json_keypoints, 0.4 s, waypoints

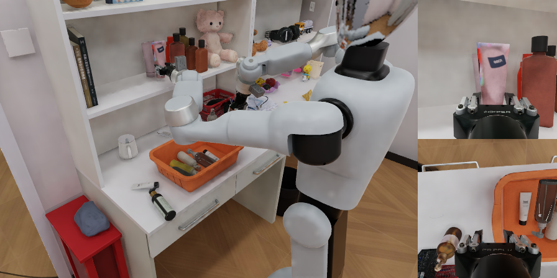R 521 -243 175, 29 -4 -96, 15 99 1, 43. L 848 -106 423, 94 -34 -1, -34 -94 0, 49. Camera -159 778 835, 54 -66 -53, -78 -63 0
{"right": {"points": [487.2, -238.5, 290.2, 516.8, -274.1, 175.1, 526.2, -212.0, 175.5]}, "left": {"points": [735.6, -64.9, 424.3, 836.4, -138.6, 422.8, 860.1, -73.7, 422.8]}}

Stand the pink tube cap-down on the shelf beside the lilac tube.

{"right": {"points": [487.3, -238.6, 290.2, 516.8, -273.9, 175.1, 526.1, -212.7, 175.4]}, "left": {"points": [759.7, -71.5, 420.7, 865.6, -131.7, 419.8, 879.8, -92.3, 419.8]}}
